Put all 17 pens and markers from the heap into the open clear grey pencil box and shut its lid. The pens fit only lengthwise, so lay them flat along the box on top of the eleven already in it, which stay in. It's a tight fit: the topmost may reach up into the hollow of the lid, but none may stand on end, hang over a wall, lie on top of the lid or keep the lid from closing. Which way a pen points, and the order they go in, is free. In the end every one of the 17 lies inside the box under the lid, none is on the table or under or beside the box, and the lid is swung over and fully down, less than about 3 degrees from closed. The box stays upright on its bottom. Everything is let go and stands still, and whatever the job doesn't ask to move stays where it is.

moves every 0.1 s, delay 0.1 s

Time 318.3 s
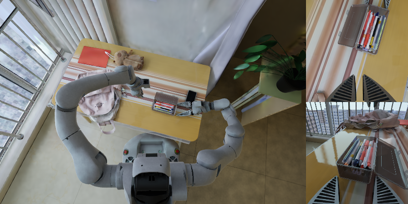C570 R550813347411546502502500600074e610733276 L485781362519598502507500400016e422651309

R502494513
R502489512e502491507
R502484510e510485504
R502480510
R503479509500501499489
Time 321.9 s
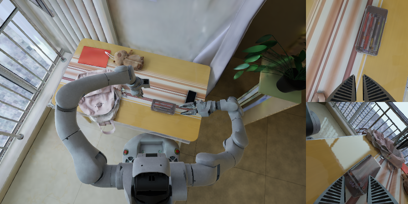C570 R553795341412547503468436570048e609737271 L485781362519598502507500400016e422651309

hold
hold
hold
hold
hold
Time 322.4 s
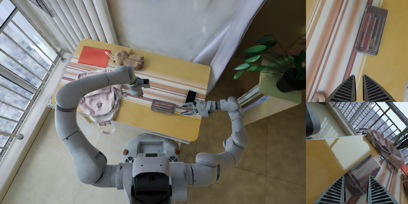C570 R553795341412547502468436570048e609737271 L485781362519598502507500400016e422651309

done
